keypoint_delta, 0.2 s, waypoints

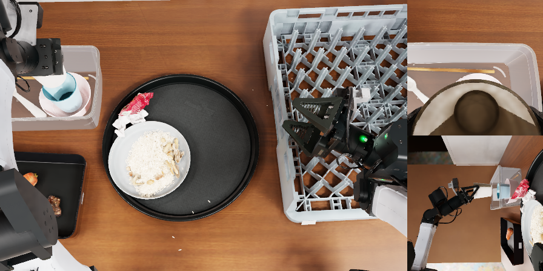R 170 683 306, -88 1 47, 0 100 -2, 93. L -325 691 437, -2 84 54, 100 1 3, 75. Camera 888, 0 93 36, 100 0 0

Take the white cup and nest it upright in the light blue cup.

R500500500500496500500505500 L501509500497502494506503494
